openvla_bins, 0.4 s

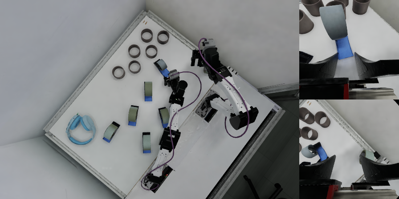R 304 -260 1023, -13 -67 73, 99 -12 6, 87. L 129 -175 1173, -37 -84 40, 92 -39 2, 56. Camera 1184, 1 -7 -100

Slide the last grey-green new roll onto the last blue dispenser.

169 147 126 132 132 156 240 128 128 128 128 128 128 82
